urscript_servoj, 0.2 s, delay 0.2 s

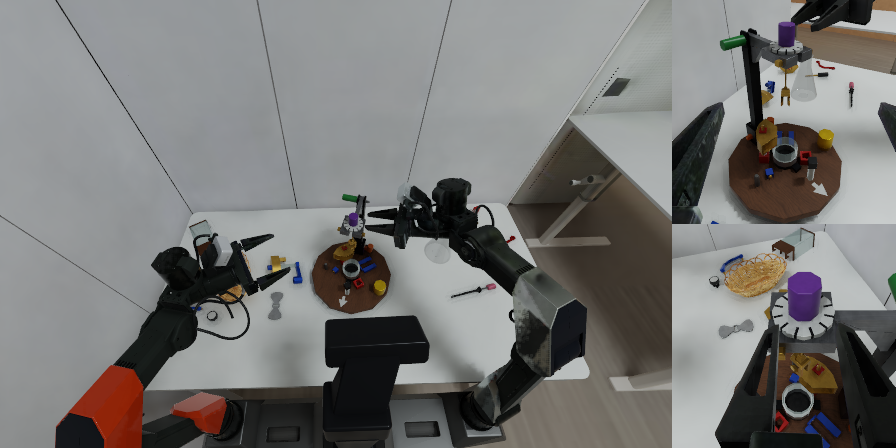R joints 23 98 -90 11 47 -15, 341 -62 305, 31 92 -24, 95 -32 -1, 32. L joints -12 71 -51 -18 -51 3, 257 149 314, 45 -89 -3, -89 -45 1, 91. Camera -75 21 831, 62 0 -79, -3 -100 -2
servoj([0.3965, 1.7054, -1.5669, 0.1873, 0.8206, -0.2618]) # right
rq_move(165) # right
servoj([-0.2097, 1.2454, -0.8973, -0.3123, -0.8886, 0.0598]) # left
rq_move(2) # left

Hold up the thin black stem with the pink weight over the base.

servoj([0.3590, 1.6479, -1.5037, 0.2554, 0.7555, -0.3867]) # right
rq_move(163) # right
rq_move(1) # left
